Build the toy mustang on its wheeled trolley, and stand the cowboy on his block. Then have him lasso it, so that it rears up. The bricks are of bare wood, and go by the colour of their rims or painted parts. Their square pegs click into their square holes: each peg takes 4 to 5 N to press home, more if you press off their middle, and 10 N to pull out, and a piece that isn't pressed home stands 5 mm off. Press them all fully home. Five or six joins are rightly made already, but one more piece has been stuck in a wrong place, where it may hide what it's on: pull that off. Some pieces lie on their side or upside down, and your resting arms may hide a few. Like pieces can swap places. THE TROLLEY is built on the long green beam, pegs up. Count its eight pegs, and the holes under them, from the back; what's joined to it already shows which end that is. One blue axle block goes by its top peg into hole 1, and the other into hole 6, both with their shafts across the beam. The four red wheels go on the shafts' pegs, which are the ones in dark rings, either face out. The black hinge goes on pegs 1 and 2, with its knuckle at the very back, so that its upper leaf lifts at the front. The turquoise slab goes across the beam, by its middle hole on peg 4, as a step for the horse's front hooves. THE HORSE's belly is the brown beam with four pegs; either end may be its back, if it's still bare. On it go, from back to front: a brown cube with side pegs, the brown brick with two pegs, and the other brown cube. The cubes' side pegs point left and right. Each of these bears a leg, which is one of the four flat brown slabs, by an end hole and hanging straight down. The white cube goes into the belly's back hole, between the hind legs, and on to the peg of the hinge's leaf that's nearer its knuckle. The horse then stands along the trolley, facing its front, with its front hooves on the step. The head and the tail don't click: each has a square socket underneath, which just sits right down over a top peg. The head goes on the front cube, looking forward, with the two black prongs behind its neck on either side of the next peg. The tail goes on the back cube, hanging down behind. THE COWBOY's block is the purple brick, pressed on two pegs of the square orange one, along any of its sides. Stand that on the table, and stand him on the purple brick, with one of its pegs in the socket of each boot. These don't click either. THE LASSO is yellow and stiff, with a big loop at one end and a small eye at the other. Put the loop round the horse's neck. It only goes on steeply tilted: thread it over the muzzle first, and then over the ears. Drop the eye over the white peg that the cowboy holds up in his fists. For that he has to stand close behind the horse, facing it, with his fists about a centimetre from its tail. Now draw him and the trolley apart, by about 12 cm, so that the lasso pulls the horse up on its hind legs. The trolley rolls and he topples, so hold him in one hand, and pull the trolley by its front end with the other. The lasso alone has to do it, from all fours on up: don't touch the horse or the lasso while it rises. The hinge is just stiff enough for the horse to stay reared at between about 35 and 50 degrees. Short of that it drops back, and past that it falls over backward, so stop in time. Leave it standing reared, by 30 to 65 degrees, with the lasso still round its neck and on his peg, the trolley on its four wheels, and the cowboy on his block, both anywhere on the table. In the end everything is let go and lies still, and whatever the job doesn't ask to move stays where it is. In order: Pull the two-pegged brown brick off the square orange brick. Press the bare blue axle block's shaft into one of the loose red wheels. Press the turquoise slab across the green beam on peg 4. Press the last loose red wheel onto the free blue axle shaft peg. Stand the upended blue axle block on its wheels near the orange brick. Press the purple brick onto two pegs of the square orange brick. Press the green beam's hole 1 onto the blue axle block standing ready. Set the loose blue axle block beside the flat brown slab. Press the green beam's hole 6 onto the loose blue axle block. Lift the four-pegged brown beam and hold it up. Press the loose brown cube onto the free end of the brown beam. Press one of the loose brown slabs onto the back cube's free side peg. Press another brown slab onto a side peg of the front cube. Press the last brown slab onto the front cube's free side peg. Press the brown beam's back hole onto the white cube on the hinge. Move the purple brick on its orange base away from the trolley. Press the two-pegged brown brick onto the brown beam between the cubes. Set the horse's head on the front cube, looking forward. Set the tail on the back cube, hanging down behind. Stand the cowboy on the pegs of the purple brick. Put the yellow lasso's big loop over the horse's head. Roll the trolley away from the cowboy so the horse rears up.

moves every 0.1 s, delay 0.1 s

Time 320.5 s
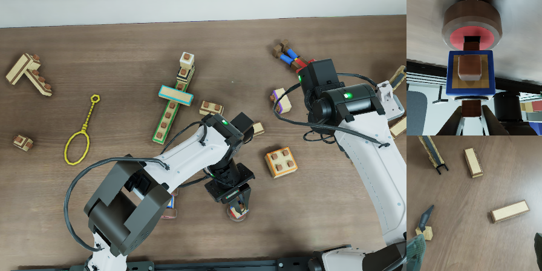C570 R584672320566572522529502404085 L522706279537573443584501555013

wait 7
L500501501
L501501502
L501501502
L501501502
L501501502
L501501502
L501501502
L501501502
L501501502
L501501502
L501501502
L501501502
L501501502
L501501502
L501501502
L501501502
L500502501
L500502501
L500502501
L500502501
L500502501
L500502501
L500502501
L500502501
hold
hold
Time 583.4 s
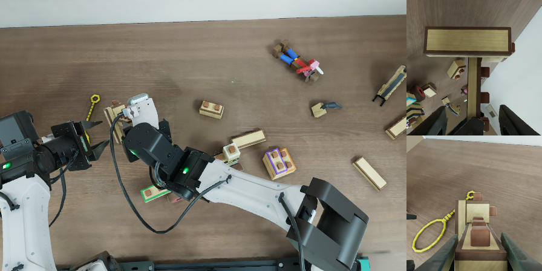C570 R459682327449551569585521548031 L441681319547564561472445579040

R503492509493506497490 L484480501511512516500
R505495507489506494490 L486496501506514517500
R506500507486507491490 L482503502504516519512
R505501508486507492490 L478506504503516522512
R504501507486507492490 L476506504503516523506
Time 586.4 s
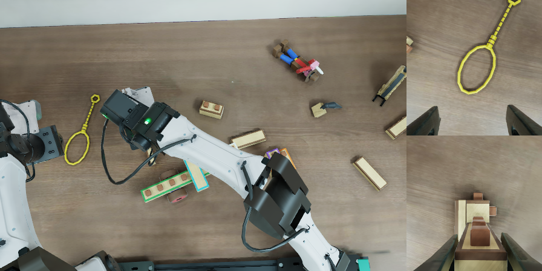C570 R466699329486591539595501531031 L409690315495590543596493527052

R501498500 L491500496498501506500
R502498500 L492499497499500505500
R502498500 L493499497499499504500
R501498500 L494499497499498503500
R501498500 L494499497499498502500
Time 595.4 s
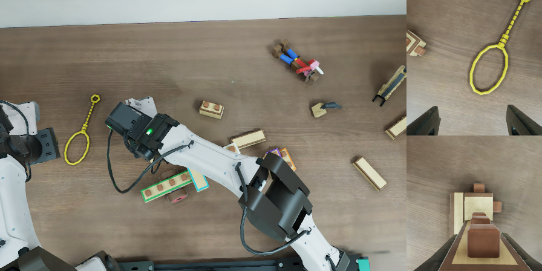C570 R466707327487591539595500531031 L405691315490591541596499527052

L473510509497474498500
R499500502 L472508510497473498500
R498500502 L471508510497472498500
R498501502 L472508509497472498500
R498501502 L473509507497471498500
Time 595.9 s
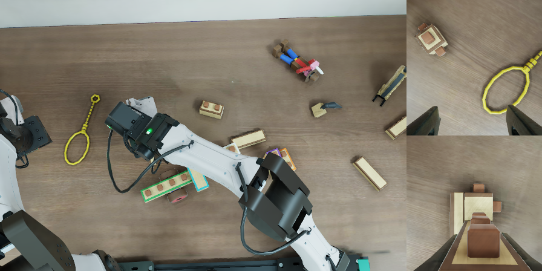C570 R467707327488591539595500531031 L396695320482593532584497554052

R498502501 L473510506496471498500
R498502501 L473510506496471498500
R498502501 L473510506496471498500
R498502501 L473510506496471498500
R498502501 L477513505498477499500
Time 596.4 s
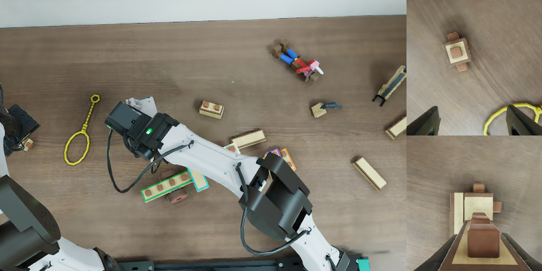C570 R467707327488591539595500531031 L386700324478596519561498579052

R498502501 L483516503499484500500
R498502501 L488516501499489500500
R498502501 L490513502499492501500
R499503501 L491511502499494501500
R500504500 L492509501499495501500
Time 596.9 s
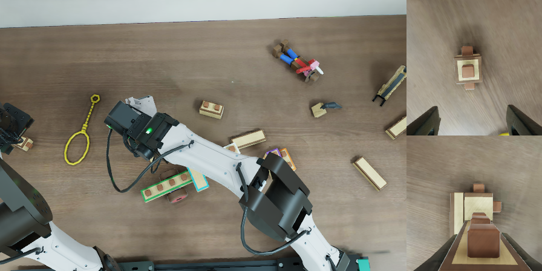C570 R467706327487591540595500531031 L380705325477596513546499589052

R500504500 L492509501499496502500
R500504500 L493509502499496502500
R500504500 L493509501499496501500
R500504500 L494507501499497501500
R500504500 L495504500
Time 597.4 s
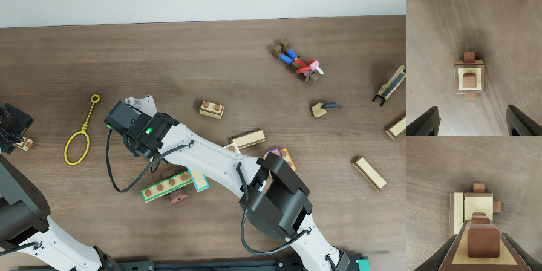C570 R466706327487591540595500531031 L379709326477597512542499591052

R500504500 L496502500
R500504500 L496502500
R500504500 L497502500
R500503500 L497502500
L497502499
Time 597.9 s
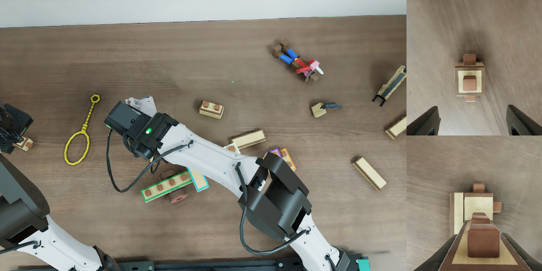C570 R467707327487591540595500531031 L378709326477597512542499591052

L497502499
L497502500
L497502500
L497502499
L497502500
L497502500
L497502500
L497502500
L497502500
L498502499
L498501499
hold
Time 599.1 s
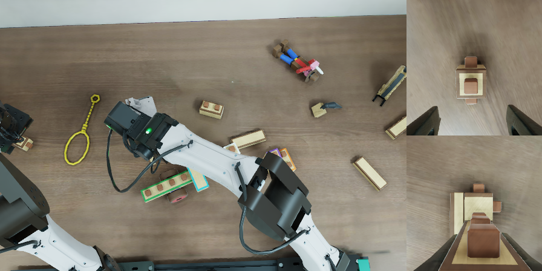C570 R467707327488591539595500531031 L378709326476596511541500591052

hold
hold
L497511501
L494520502
L496521499
L500522495
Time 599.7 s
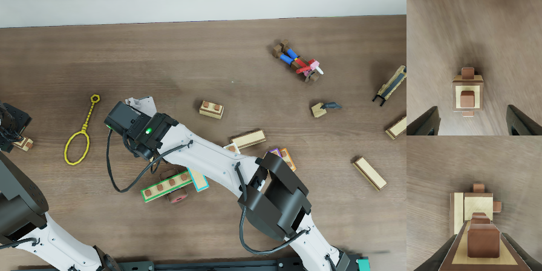C570 R466707327487591540595500531031 L375711328474596513540499591052

L501521495
L503523494497501498500
L505524491496501497500
L506519490496501497500
L505517491497501498500
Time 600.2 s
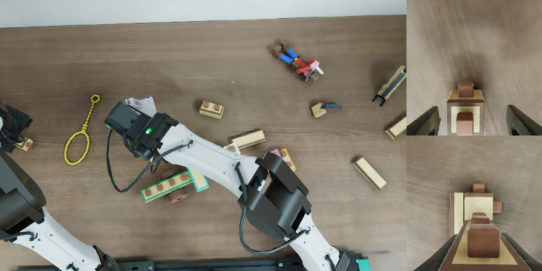C570 R466707327487591539595500531031 L373716329473595513540498592052

L505516493497501498500
L505519492496501497500
L505520492496502497500
L505517492497502498500
L506513492497502498500
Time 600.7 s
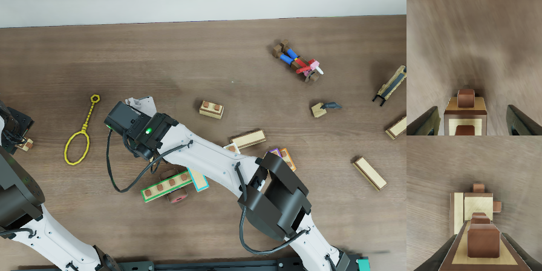C570 R466707327487591539595500531031 L372720329473595513539498592052

L507511491497502498500
L507510491497502498500
L507510491496502498500
L507509491496502498500
L507509491497502498500
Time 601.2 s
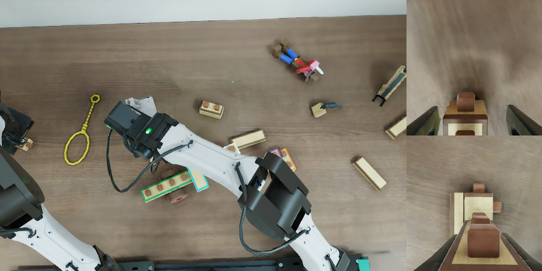C570 R466707327487591539595500531031 L372720329473595513539498592052

L507509492497502498500
L507509491497502497500
L507509492497502497500
L507509492497502498500
L508509492497502498500
L508509492497502497500
L508509492497502497500
L508509492497502498500
L508509492497502498500
L508509492497502497500
L508509492497502498500
L508509493497502498500
L508509492497502498500
L508509492497502498500
L508509492497502498500
L508509492497502498500
L508509492497502498500
L506506494497502498500
L503502498
L502500500
L502500499
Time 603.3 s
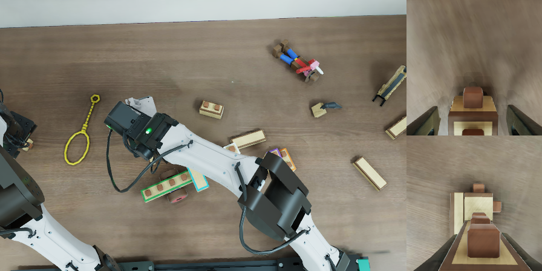C570 R466707327487591539595500531031 L373723327474596511540500592052

L502500500499501499460
L502500500500501499460
L502500500500501499469
L502500500500501499470
L502500500500501499470
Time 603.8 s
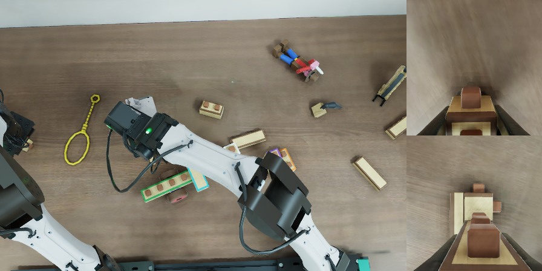C570 R466707327487591539595500531031 L374723327475596511540500592031

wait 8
R499485501502499502490
R497470502503498504490
R497467502503498504490
R495453503504497506490
R491438505506497509490
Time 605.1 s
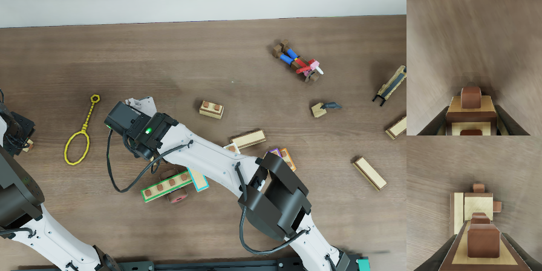C570 R467706327488592539595499531031 L374723327475596511541500591031

R490438506507497510490
R489428507510492514490 L499484502501500501490
R489421507512487517490 L499469504502500502490
R487426507514483518490 L497454509505501503490
R492439506513482516490 L492441515508501506490
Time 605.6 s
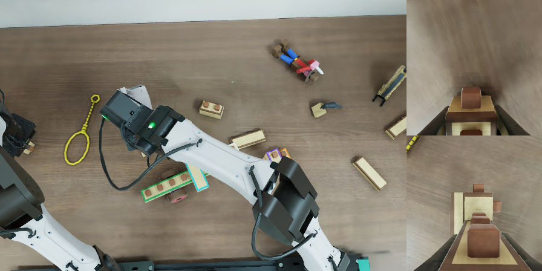C570 R462691329473586544592508539031 L376722325478597507541503591031

R499463501508486509490 L489445518510501507490
R500483498506487506490 L494442516510502506490
R498489499506487507490 L501443511508504504490
R497486499507486508490 L504439511508505503490
R497482500508485509490 L505433514509506504490
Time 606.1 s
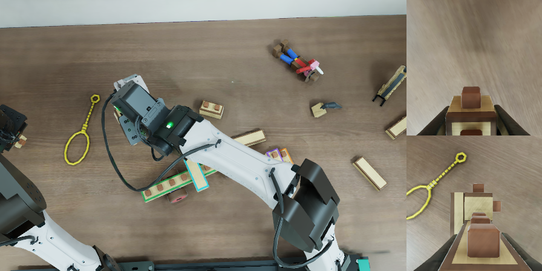C570 R459685332456577547583515554031 L376708325479597509542501591031

R496479500509485511490 L507432515509507504490
R497480498508485510490 L509437515509507503490
R496482497508485510490 L511439514508507502490
R495483498508484511490 L513439512508508502490
R496483497508485510490 L511443513508508502490
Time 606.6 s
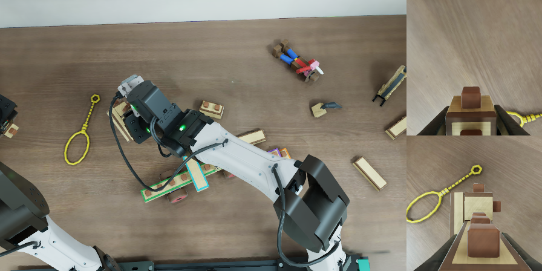C570 R456688334440566545572519567031 L380690326482598512548499588031

R495480497509484511490 L521451514509512500490
R492477498510482513490 L531459516510516498490
R494476497509485511490 L529470513508515498490
R494480497509484511490 L533474514509517498490
R492483497509482512490 L537476514510519497490
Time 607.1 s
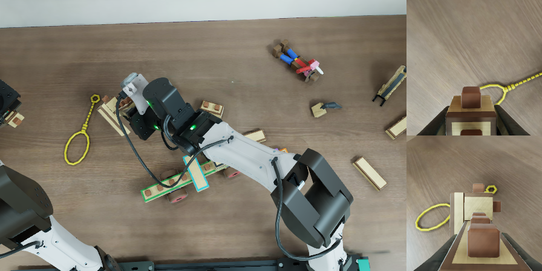C570 R453686337425552540557521579031 L389681329490598516560493579031

R493486496507485509490 L530478511509515498490
R493495496507484508490 L535481510509517496490
R491502496507482510490 L539484509508519495490
R493506495505485507490 L533486507507515496490
R495508495504484506490 L537484508508517495490
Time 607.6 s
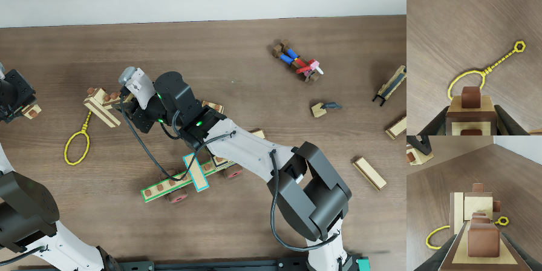C570 R450681339412534532540518590031 L401677334500597524575484565031

R492502496507483509490 L541483508508519494490
R493499496506485508490 L534484506507515496490
R493502497506484508490 L538483507508517495490
R491497499509483511490 L541483507509519494490
R492493499508486509490 L533484505508515495490
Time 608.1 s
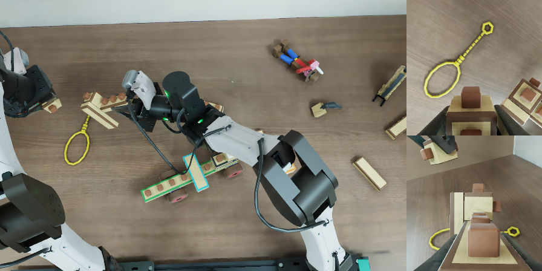C570 R447685340404522520523515596031 L413676337512595528584476548031

R491500500508485510490 L537482505508517495490
R489503502511483513490 L541481506508519494490
R491502502508486510490 L535481506508516495490
R491502499505487507490 L534475508509516495490
R487489499506487508490 L531470509510514495490
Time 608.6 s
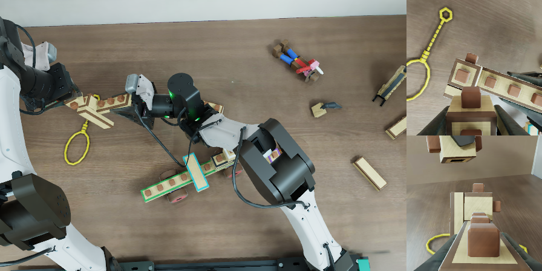C570 R444691341401509506507508599031 L426675338525593527590468529031

R485479500508488510490 L531468511510514495490
R489483499505490507490 L524476510509511496490
R494489498502493504490 L520488510507509497490
R497490498501496502490 L518498509505507497490
R498489499501497502490 L518501508504506498490
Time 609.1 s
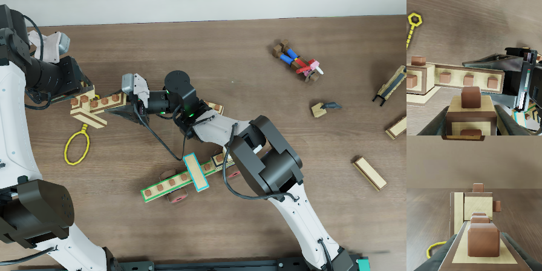C570 R441690342400501496496502600031 L434668340532590529591462515031

R498488500501498502490 L517503506503505497490
R498488500501498502490 L515504504502504497490
R498488501 L514502504503504498490
R498488501 L514501503503504498490
R498488501 L514499502503504498490
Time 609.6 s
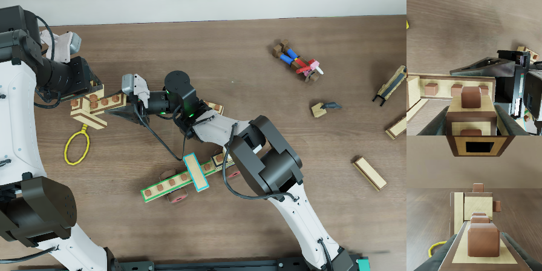C570 R441690341400501495495503600031 L439671342535589528591461510031

R498488501 L513497502503503498490
R498488501 L510494502504502498490
R499490501 L508493501504502499490
R499492501 L507492501504502499490
R499492501 L507490501504501499490
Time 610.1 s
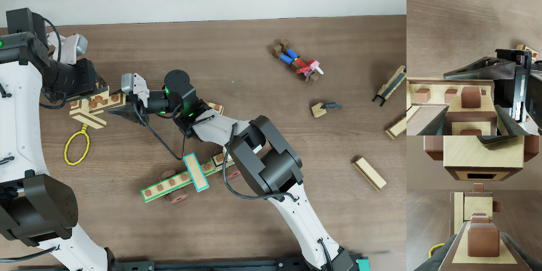C570 R440689341400501494494502600031 L440673342536589527591460509031

R499492501 L506490501504501499490
R499492501 L506490501504501499490
R499492501 L506490501504501499490
R499492501 L506490501504501499490
R499492501 L506490501504501499490
R499493501 L506490500504501499490
R499495501 L504492500503501499490
R500497501 L502495500
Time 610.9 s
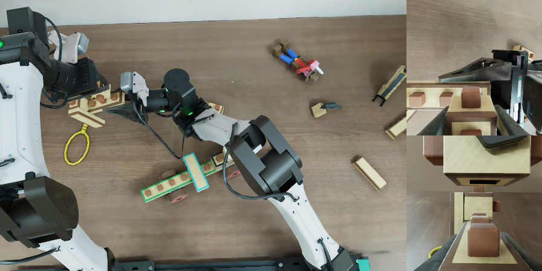C570 R440687341400500494494502600031 L441671342537588529591459507031

L501498500
L501498500
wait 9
L502501500
L503504500
L504507500
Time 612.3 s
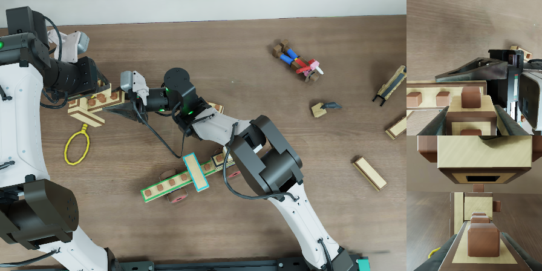C570 R440687341400499494494501600031 L442671342537588530591459506031

L503508499
L503509499
L503509499
L503507499
L501505499
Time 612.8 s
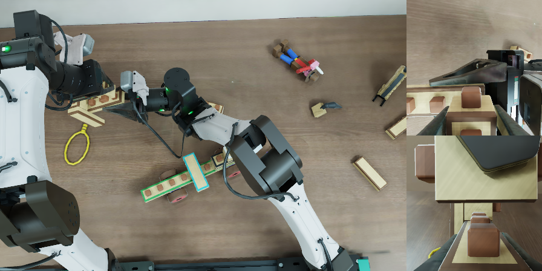C570 R440687342400499494494501600031 L444673342538587531591459505031

L500503499
L499503499
L499502499
L499503500
L499503500
L499503500
L499503500
L499503500
L499503499
L499503499
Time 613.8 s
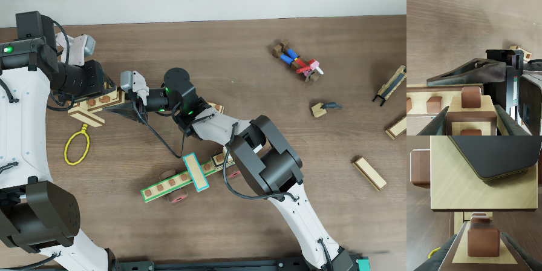C570 R440687342400499494494501600031 L445673342538587530591459506031

L499502500
hold
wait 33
L499503501498500500490
L499506502
L499508502497500499490
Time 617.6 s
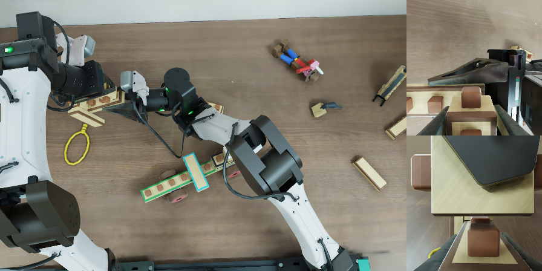C570 R440687342400499494494501600031 L444674342537588530591459507031

L499512501496500499490
L499513501495500499490
L499512501496500499490
L499509500497500499490
L499508500497500499490
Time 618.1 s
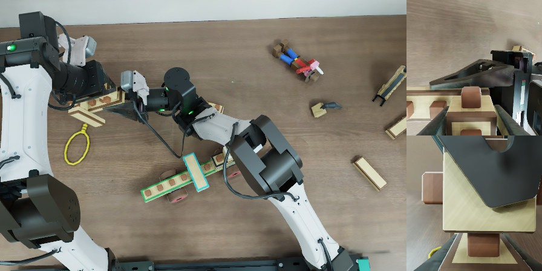C570 R440687342400500494494502600031 L444676343538588528591459507031

L500508500497500499490
L500508500497500500490
L499508499497500499490
L499508499497500499490
L500508499497500500490
L500508499497500499490
L499508499497500499490
L500508499497500499490
L500508499497500499490
L499508499497500499490
L499508499497500499490
L500508499497500500490
L500508499497500499490
L499508499497500499490
L499508499497500499490
L500508499497500499490
L500508499497500500490
L499508499497500499490
L499508499497500499490
L500508499497500500490
L499508499497500500490
L499508499497500499490
L500508499497500499490
L502507499497500498490
L503507500497500497490
L506506499497501495490
L508504499497501494490
L503507498497500497490
L498510497496500501490
L495511496495499502490
L493512496495499504490
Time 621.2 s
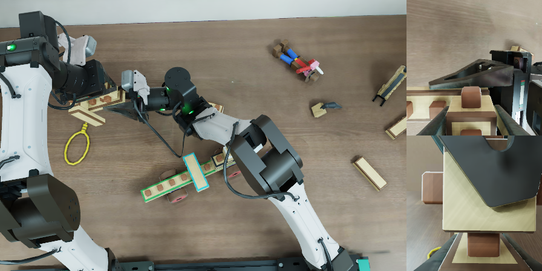C570 R440687342400499494494501600031 L444675343539588529590458507031

L498510496495500501490
L503508496496500497490
L506506496496501495490
L509505496496501493490
L504507496496501496490
L500509496495500499490
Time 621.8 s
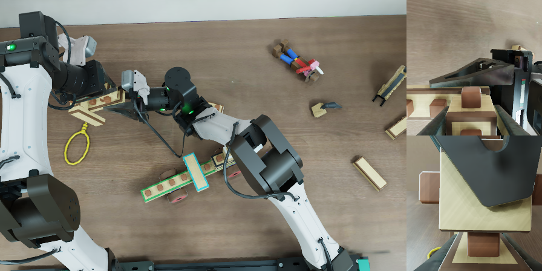C570 R440687342400499494494501600031 L445676343539588528590458508031

L497510496495500501490
L495511495495499503490
L493512495495499504490
L496511495495499502490
L500509495495500500490
L501508495495500499490
L500509495495500499490
L499509496496500500490
L499509496496500500490
L500509495495500500490
L500509495495500500490
L499509496496500500490
L499509496496500500490
L500509495495500500490
L500509495495500500490
L500509495495500500490
L499509496496500500490
L499509496496500500490
L500509495495500500490
L500509495495500500490
L500509495495500500490
L499509496496500500490
L499509496496500500490
L500509495495500500490
L500509495495500500490
L500509495495500500490
L499509496496500500490
L499509496496500500490
L500509495495500500490
L500509495495500500490
L500509496496500500490
R497491496502499501490 L508508498498501497490
R495483492504498503490 L516508498499503495490
R496483493504498503490 L516509497498503495490
R496484494503498503490 L519505495498503493490
R496485494503498503490 L522500495498504491490
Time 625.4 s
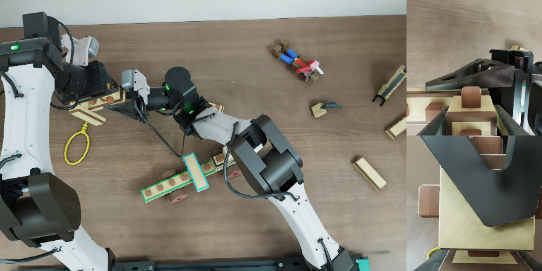C570 R441687342400499494494501600031 L445677343539588528590458507031

R495484493504498503490 L519501497499503492490
R495484491504497503490 L515501500500503494490
R496487493503498502490 L512502498500502495490
R496489493502498502490 L509504497499502496490
R497492494 L507505495498501498490
R497494495501498501490 L504506494497500499490
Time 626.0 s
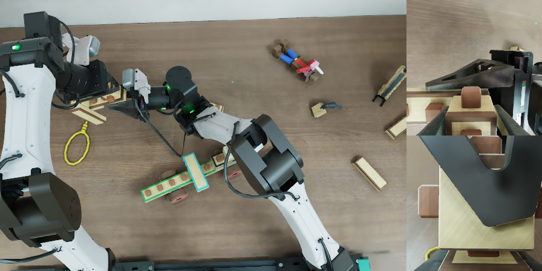C570 R441687343400499495495501600031 L446677344539588528590458506031

R498497496501499500490 L502507493497500500490
R498498497 L501508493497500501490
R498497497 L501508493497500500490
R498497497 L501507492497500500490
R498496497 L501507492497500500490
R498496497 L501507492497500500490
R498496497 L501506492497500500490
R498496497 L501506492497500500490
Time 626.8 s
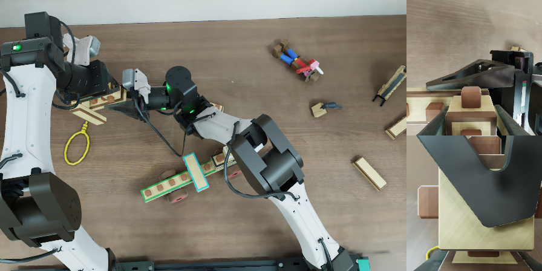C570 R441687343400500495495502600031 L446677344539588528591458507031

R498495497 L501505493497500500490
R498495498 L501505493497500500490
R499496498 L501505493497500500490
R499495498 L501505493
R498495498 L501505493
R498496498 L501505494
R498496498 L500504494
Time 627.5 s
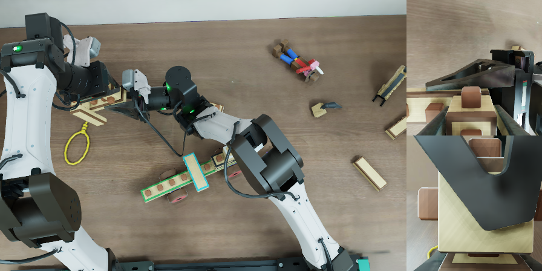C570 R441687343400500494494502600031 L446677344539588528591458507031

R498496498 L501504494
R498496499 L501504495
R498496498 L501504495
R498495498 L501504495
R498495499 L501504495
R499496499 L501504495
R498496498 L501504495
R498495499 L500504496
R499495500 L500503497
R499495501 L500502498
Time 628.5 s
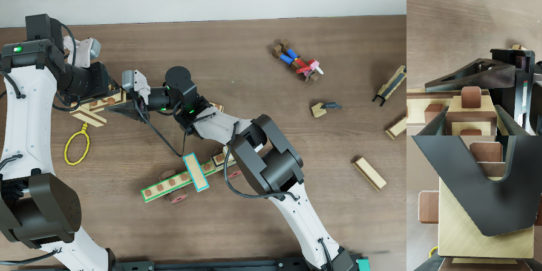C570 R441687342400500493493502600031 L446678343539588527591458507031

R499495501 L500502499
R499495501 L500502499
R498484500503501503490 L502508497497500500490
R496476498505501505490 L504513495496500500490
R496469498506501506490 L506516494495501499490
R496464498507501507490 L507518494494501499490
R495460498508501507490 L508521493493502499490
